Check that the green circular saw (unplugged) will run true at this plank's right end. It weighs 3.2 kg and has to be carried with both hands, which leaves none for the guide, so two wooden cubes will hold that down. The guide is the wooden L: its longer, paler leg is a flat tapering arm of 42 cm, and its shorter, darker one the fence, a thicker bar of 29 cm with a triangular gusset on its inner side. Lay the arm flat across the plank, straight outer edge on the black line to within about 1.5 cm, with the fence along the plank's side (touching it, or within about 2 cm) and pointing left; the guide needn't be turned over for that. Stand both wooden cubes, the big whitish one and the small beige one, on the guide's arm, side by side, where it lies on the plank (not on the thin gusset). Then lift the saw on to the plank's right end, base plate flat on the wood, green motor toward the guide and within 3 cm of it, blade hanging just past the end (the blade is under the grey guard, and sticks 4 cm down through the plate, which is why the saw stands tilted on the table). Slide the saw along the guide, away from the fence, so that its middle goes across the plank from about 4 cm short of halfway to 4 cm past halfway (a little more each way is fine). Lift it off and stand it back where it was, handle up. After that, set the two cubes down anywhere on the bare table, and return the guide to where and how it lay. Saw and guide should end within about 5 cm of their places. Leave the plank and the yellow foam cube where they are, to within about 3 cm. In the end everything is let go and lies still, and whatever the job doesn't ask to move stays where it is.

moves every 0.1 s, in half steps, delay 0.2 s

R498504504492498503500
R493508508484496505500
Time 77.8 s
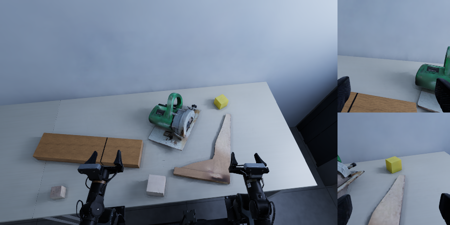C557 R581712336500517599600508499100 L433698332503511599599486498100

R489514513469496510500
R487514517461494509500
R486518523455494509500
R484522525455496511500
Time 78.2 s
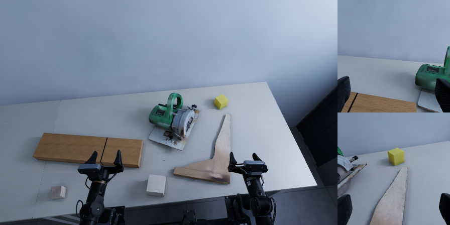C557 R580715337497531595599512500100 L433698332503511599599486498100

R484526527453498511500
R482528529453498509500
R480532529453500507500
R480534531454502505500
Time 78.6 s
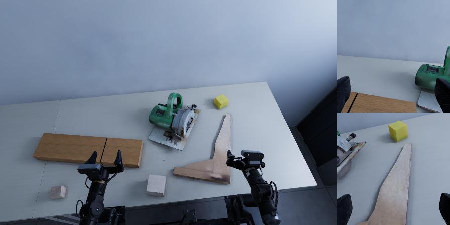C557 R577719341493554584599517498100 L433698332503511599599486498100

R482540533452504498500
R484544533452504496500
R484550533452506492500
R482554531455504491500
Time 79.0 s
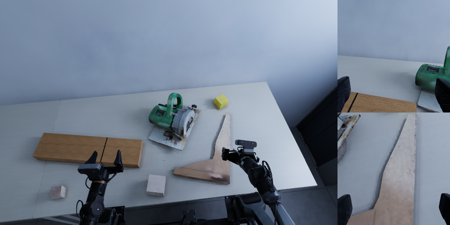C557 R573726346492575566598518492100 L433698332503511599599486498100

R488538521469504492500
R491534517475504492500
R493534516477504490500
R493534518477504490500
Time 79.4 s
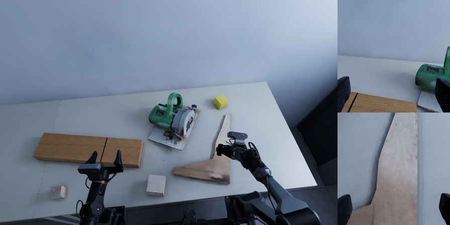C557 R571734349497588548598511486100 L433698332503511599599486498100

R493530516481504491500
R497518510486502493500
R497516508490502493500
R500514506490502493500
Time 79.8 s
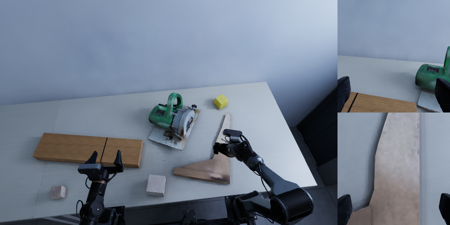C557 R569739351501593538598506483100 L433698332503511599599486498100

R499516508490502493500
R499516508490500493500
R497516508490500493500
R498516506490500493500
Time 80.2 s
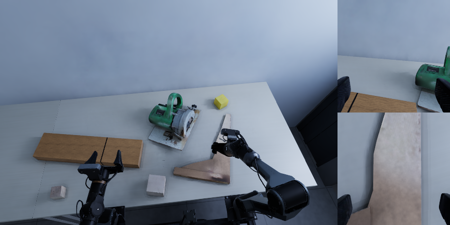C557 R568742352503594534598503482100 L433698332503511599599486498100

R500510504492502495500
R502504504
R504500502
R504500502
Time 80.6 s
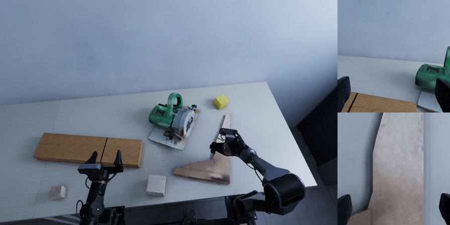C557 R568744352505595530598501481100 L433698332503511599599486498100

R504500502
hold
hold
hold
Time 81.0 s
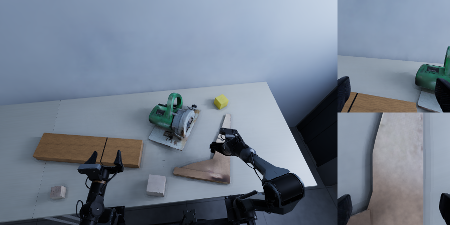C557 R568743353505595530598500481100 L433698332503511599599486498100

hold
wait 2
R501520510
R501542518500498498500
R500560528
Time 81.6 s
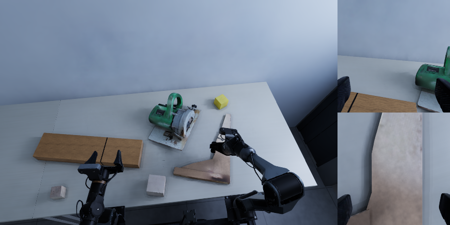C557 R568744353506596529598499482100 L433698332503511599599486498100

R504570530
R504568526
R504564522
R503550514
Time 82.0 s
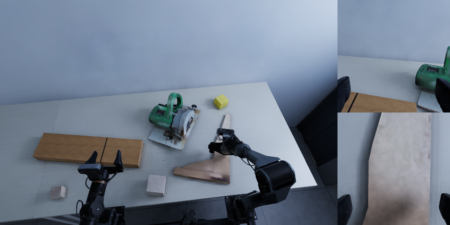C557 R568754357507596528599497483100 L433698332503511599599486498100

R504540506
R502522500
R502512498
R502506496500502502460
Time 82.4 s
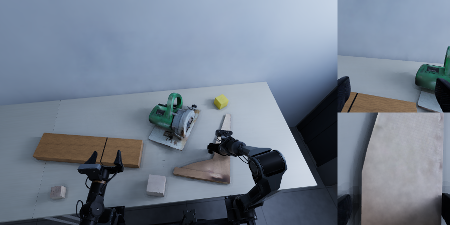C557 R569761359507595529599498483100 L433698332503511599599486498100

R502506494498502502460
R500506494498500502460
R501506492498500502460
R500506494498500500460
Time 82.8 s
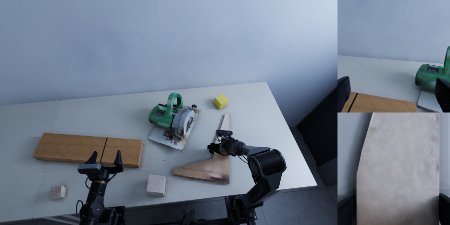C557 R569761360507595530598498483089 L433698332503511599599486498100

R500474494
R498442494
R471432492500506502490
R442430498504514502490
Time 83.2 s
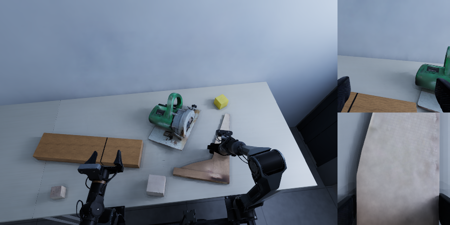C557 R569760358507596527599497483089 L433698332503511599599486498100

R421436504508518505490
R413456506510522507490
R418476502510522505490
R424490502510522505490
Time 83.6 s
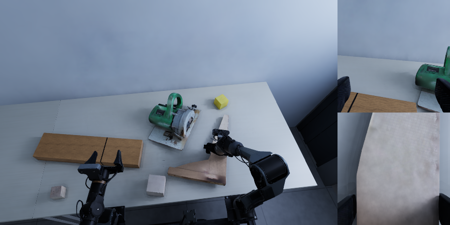C557 R560753355510596525597496477089 L433698332503511599599486498100

R442492504508518503490
R465502509508512503490
R481508513506506502490
R489514513506502502490
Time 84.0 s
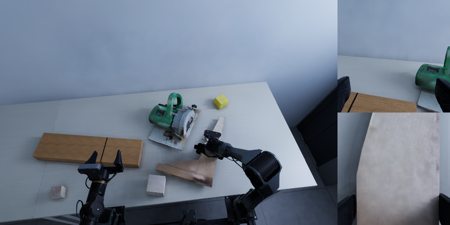C557 R551755354512596525595496468089 L433698332503511599599486498100

R487512513508500505490
R487506513508500505490
R487502513508500505490
R487502513508500505490
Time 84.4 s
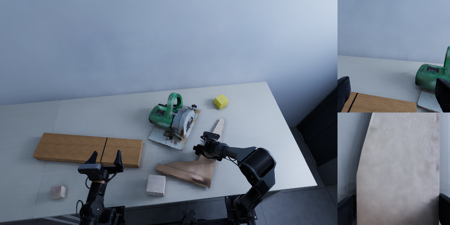C557 R551759354514596525594495467089 L433698332503511599599486498100

R489504511508500505490
R491506509506502504490
R493506508
R496504506502502502514
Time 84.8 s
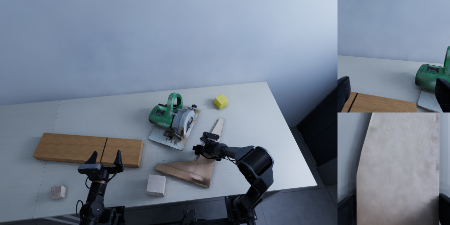C557 R550761355512595527594497467089 L433698332503511599599486498100

R496502504502500500511
R494502504502500500510
R494502502
R496502502
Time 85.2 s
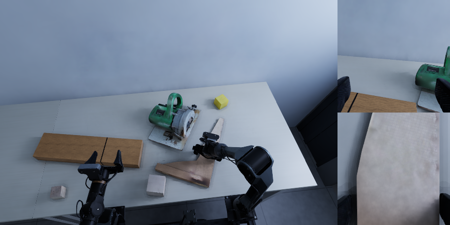C557 R550761355512595528594498466098 L433698332503511599599486498100

hold
hold
hold
hold
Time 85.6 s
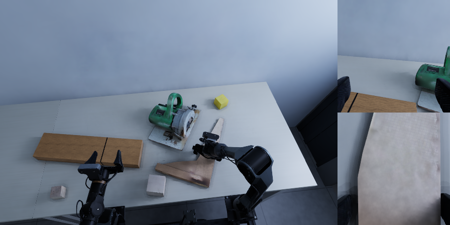C557 R550761356512595528594498466098 L433698332503511599599486498100

hold
hold
R497476492 L517494509496508498500
R495450484 L535488519490516495500
R510430495502506504500 L554482528486522495500
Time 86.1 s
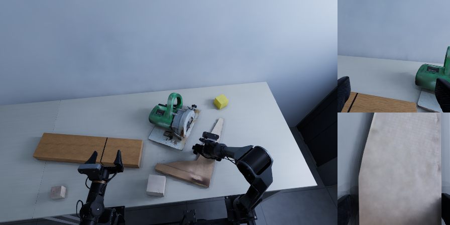C557 R550761356512595528594498466098 L434698332504511599599486498100

R529416512503514508500 L566478531482526493500
R538418523505518510500 L566482531482526493500
R554428530505520510500 L568486529480526493500
R562436535507522513500 L572490529479524492500
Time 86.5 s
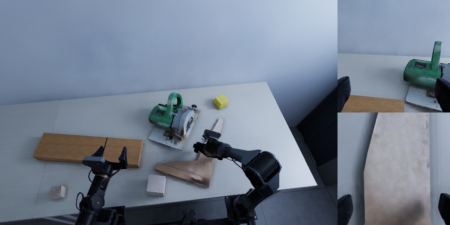C557 R552751356510595528593501463098 L442695337517519597598484486100

R569442537509524513500 L574492530477524492500
R548456526507516509500 L553494520484516493500
R548454524509516509500 L555498520484516497500
R556450524511516509500 L562500523482518499500
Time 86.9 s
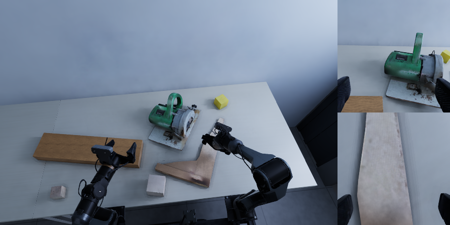C557 R561744361508595530588507453098 L453694341529529591595477477100

R570440529513520511500 L574500528478520500500
R551452520509514509500 L555500518484514501500
R551452516512514507500 L557506518482514501500
R559448514514516507500 L567512519478514502500
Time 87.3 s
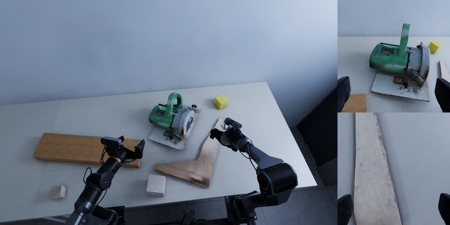C557 R570739365507594533583513445098 L462694345538538584592474470100

R573440517516520507500 L582514524476518504500
R551450514512514505500 L559510516482512503500
R552450508514512505500 L559516514484512505500
R558446504516514503500 L567518515482512505500
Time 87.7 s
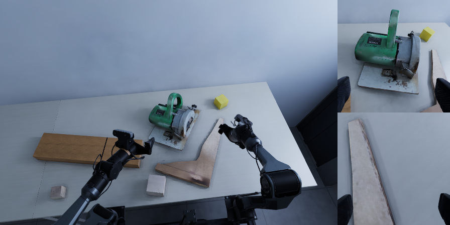C557 R580733368507592537577518439098 L473697348543549576590472467100

R572438505518516503500 L581522518477512506500
R554448506514512503500 L561516515484508505500
R554448500514512501500 L561522511485508507500
R558444496516514501500 L567526511485508509500
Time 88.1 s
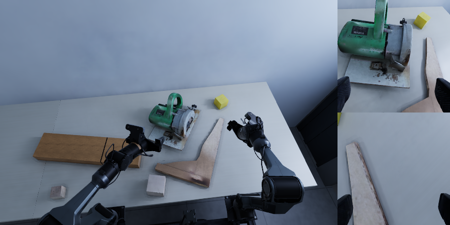C557 R589727369509590542572523435098 L483701351546558567589471465100

R571436493518516499500 L579532512481508511500
R552446496516512499500 L558524508485506509500
R541454493514508499500 L558528504487504509500
R537456493512508499500 L564532503489504511500
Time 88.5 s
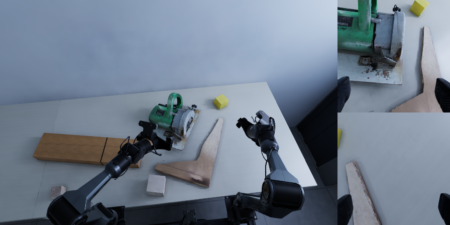C557 R599721368512587547567528431098 L494706353545567560589472464100

R541454491514510499500 L576538504487504513500
R531458494512508499500 L556528504491502509500
R516468495510504499500 L556532500491502509500
R506474498508500499500 L560536498493500512500
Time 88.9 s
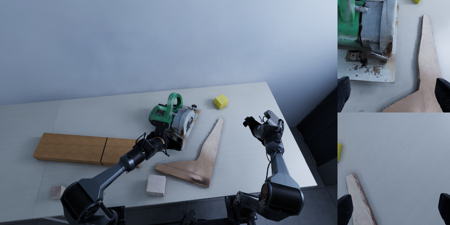C557 R604718367515585550564530429098 L504711354541573554590476464100

R502478498506500500500 L572544497491502513500
R502478498 L554532498493500510500
R502480498 L552534496495500510500
R502482498 L559538494497498512500
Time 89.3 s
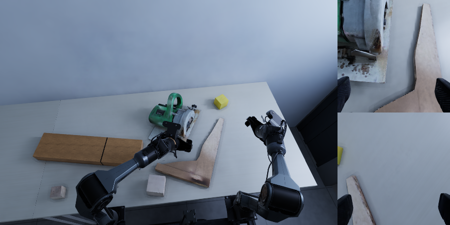C557 R605717367515585551564531430098 L513718353537578550591480464100

R502490498 L569546491497498514500
R500496500 L551536492499500510500
L549536490501498510500
L555540488501498510500
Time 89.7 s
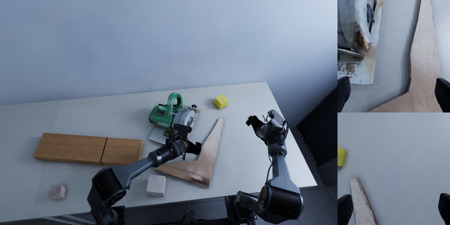C557 R605715367515584553564532430098 L523725352531582549592485465100

L565548485501496512500
L549536488501498510500
L545538485503498510500
L545536483505496508500
